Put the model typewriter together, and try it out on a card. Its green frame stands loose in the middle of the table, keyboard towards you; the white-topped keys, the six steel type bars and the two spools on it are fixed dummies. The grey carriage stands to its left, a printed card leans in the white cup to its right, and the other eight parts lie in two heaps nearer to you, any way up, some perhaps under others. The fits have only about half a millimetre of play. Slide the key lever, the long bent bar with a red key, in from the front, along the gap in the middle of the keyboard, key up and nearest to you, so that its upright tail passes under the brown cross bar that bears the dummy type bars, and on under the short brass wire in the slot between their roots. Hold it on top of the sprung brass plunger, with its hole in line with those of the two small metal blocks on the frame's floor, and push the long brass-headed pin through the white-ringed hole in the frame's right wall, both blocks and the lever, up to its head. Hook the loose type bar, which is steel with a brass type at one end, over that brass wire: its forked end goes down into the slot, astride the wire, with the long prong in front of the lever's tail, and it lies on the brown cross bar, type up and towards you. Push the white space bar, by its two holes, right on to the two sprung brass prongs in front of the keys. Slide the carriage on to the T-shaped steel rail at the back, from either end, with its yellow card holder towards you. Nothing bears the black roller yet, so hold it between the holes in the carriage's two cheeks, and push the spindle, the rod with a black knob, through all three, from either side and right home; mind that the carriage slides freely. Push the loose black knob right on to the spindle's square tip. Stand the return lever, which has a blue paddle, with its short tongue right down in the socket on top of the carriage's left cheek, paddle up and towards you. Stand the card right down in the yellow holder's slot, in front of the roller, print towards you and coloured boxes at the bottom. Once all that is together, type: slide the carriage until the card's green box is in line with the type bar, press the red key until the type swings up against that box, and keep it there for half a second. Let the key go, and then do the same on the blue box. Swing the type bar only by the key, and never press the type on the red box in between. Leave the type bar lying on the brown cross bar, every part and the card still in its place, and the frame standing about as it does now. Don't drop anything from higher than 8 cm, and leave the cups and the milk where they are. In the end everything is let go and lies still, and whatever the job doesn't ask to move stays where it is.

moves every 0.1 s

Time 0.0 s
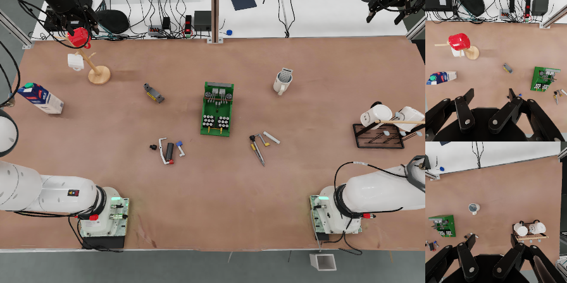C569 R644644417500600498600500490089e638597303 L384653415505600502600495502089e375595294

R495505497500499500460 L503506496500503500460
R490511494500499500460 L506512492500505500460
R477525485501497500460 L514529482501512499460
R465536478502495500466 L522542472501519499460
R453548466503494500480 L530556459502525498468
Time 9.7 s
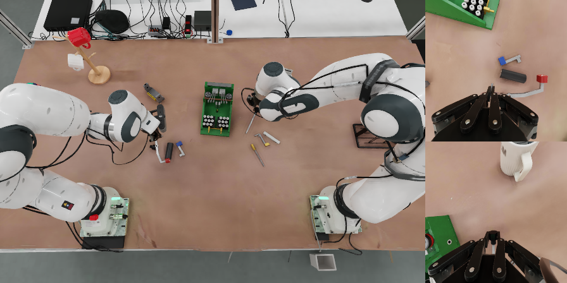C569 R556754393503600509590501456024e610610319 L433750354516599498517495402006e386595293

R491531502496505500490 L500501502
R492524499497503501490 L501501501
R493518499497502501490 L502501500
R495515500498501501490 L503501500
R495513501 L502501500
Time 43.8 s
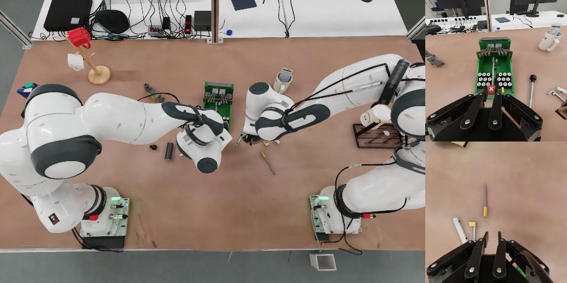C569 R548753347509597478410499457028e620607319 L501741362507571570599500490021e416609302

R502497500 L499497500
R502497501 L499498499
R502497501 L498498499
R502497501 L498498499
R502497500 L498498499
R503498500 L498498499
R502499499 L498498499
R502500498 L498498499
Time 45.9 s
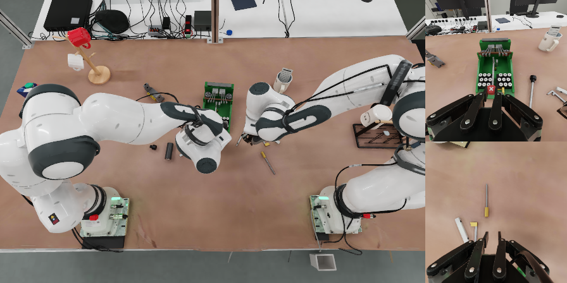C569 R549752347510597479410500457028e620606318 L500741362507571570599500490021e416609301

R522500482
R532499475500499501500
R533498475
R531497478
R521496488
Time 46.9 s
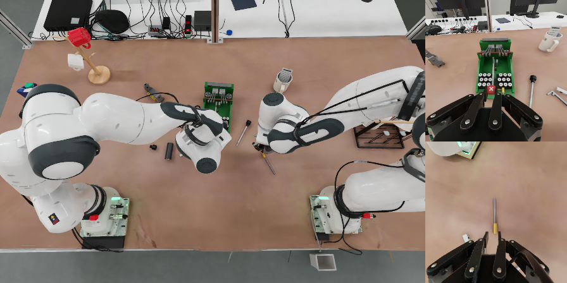C569 R561752337511597481410502457028e623600307 L500741362507571570600500490021e416609301

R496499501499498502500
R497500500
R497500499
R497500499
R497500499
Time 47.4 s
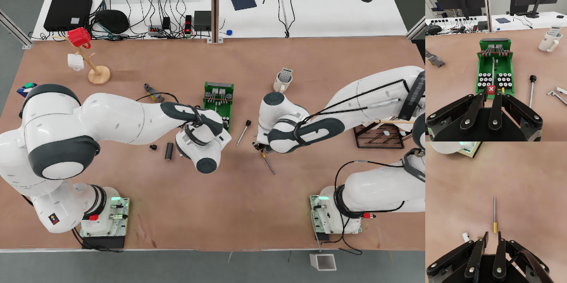C569 R561752338511598481411501455028e623600307 L500741362507571570600500490021e416609301

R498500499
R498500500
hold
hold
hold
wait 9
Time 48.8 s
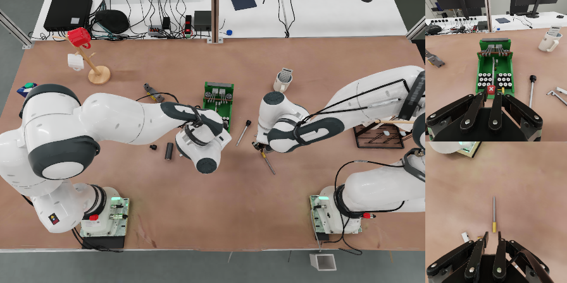C569 R560752338510598480410500455028e623600307 L500741362507571570600500490021e416609301

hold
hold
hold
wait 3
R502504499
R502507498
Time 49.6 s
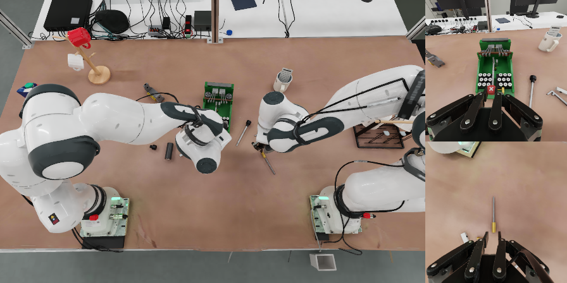C569 R560752338510597480410500456028e623600308 L500741362507571570600500490021e416609301

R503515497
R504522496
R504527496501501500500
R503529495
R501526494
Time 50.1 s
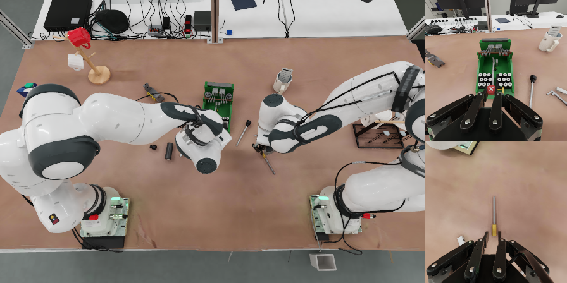C569 R561758337510597477410499456028e623603314 L500741362507571570600500490021e416609301

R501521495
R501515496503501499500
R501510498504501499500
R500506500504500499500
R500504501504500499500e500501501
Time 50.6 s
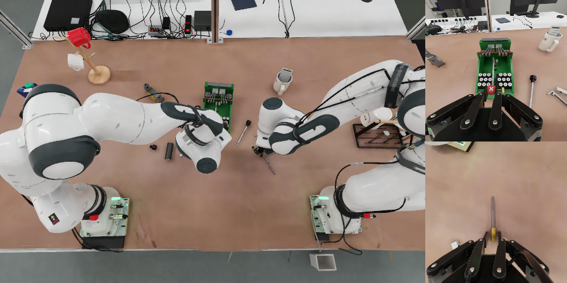C569 R562762335510597476410498456028e623605319 L500741362507571570600500490021e416609301

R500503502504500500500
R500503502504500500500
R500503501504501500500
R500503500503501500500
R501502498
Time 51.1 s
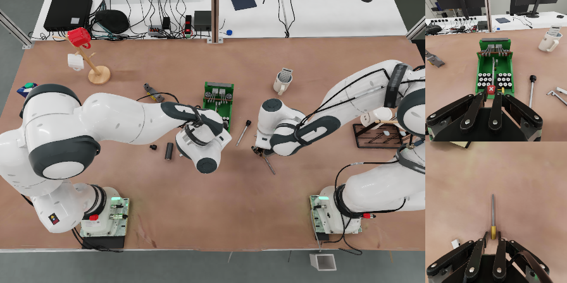C569 R561763336510597479410500456028e623605319 L500741362507571570600500490021e416609301

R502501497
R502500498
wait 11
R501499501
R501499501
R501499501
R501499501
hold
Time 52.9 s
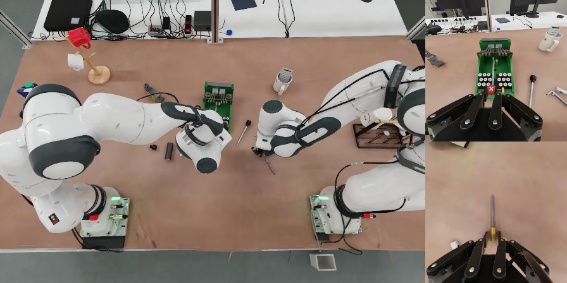C569 R561763335509597480410500457028e623605319 L500741362507571570600500490021e416609301

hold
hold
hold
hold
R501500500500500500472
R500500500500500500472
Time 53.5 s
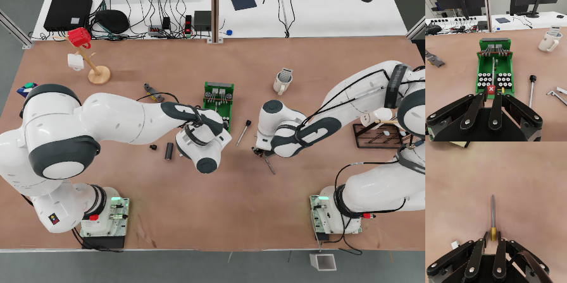C569 R562763335510597480410500457021e623605318 L500741362507571570600500490021e416609301

R500500500500500500473
R500500500500500500487
R500500500500500500488
R500500500500500500488
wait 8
R500495500
R500491500
R500481502500501500490
R501472503500503499490
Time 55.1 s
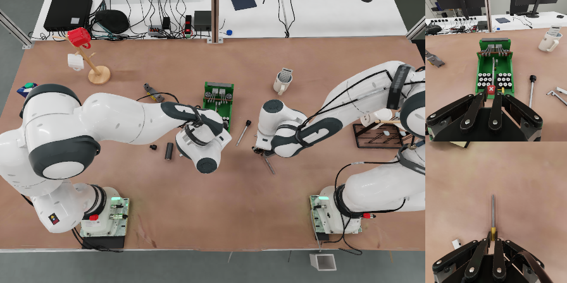C569 R561762336509598481410500457013e623605318 L500741362507571570600500490021e416609301

R501465512500513499490
R501461522501521499490
R500466540503537499490
R498471552503549499490
R493481561502560500490
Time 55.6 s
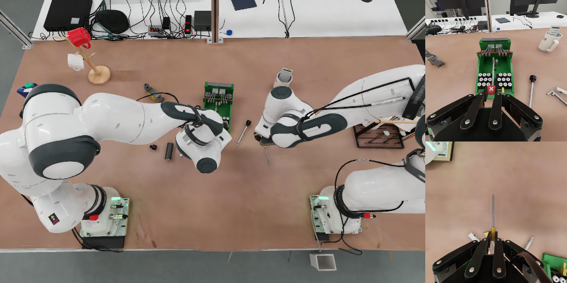C569 R562750347504599484400503496013e625599307 L500741362507571570600500490021e416609301

R488489566499565501490
R484497570497569503490
R479503570494570506490
R474511568491570508490
R473518568489570509490
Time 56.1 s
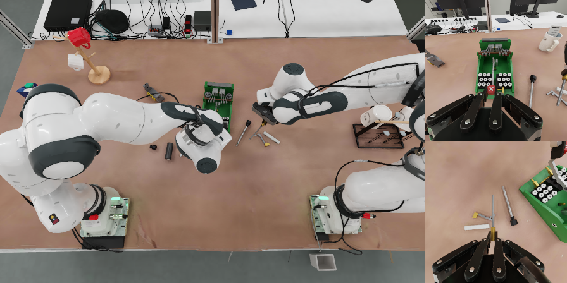C569 R562745371493599491427501568013e627601311 L500741362507571570600500490021e416609301

R474526567487568509490
R475533566486565509490
R477535556487554508490
R479536547488544507490
R482530531491529506490
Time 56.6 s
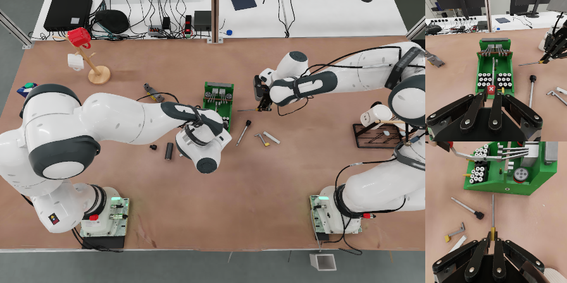C569 R558751393478597493498507600013e627610326 L500741362507571570600500490021e416609301

R485523519493517505490
R488517511495509504490
R490513507496505503490
R491512505497503502490
R492512504497503502490
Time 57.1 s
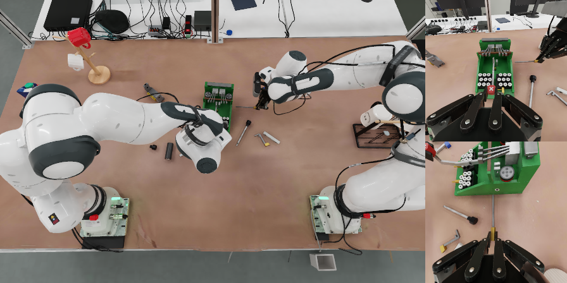C569 R556753396475597493508509599013e627613330 L500741362507571570600500490021e416609301

R492513504497503502490
R493512504497502502490
R495510504498501502490
R497507503
R499503502
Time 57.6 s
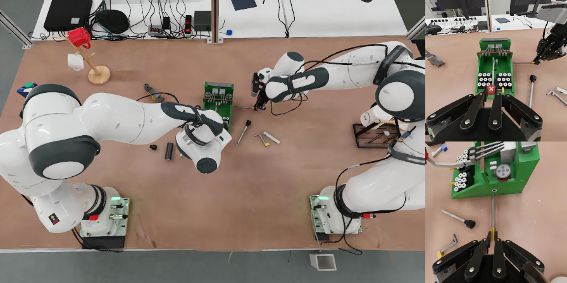C569 R554757397473596491511513599013e626615333 L500741362507571570600500490021e416609301

hold
R501496499
R502496499
R502496498
R502496498
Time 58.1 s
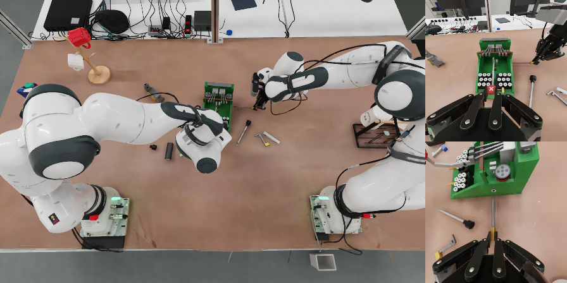C569 R554757398473596491510513599013e626616334 L500741362507571570600500490021e416609301

R502496498
R502496498
R502496498
R502497498
R502498497
